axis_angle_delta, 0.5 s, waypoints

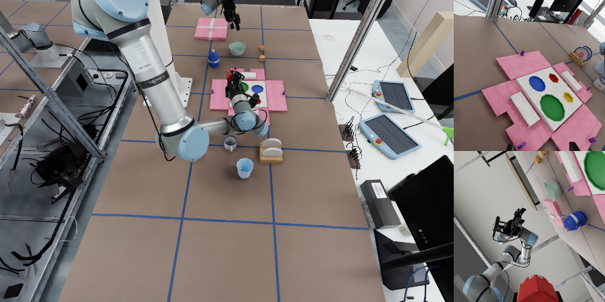R 380 -178 278, -24 97 0, -48 -12 -87, 41. L 392 332 242, 32 -71 -63, -55 -68 48, 63. Camera 401 -1120 1004, -2 56 -83, 100 4 0

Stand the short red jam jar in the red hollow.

right position: 0.2 0.1 0.2; rotation: 0.64 0.43 0.63 0.7; gripper: 0.1
left position: -2.1 -20.7 0.9; rotation: -0.83 -0.48 -0.28 20.3; gripper: 6.3
